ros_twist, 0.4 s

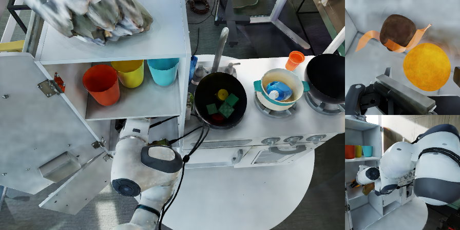R 770 325 -45, 90 3 -44, -23 89 -39, 87. Camera 364 201 682, 45 1 -89, 1 -100 0

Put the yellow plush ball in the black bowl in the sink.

twist: {linear: {x: -0.003, y: -0.001, z: -0.001}, angular: {x: 0.01, y: 0.00, z: 0.00}}
gripper: {position: 0.032}
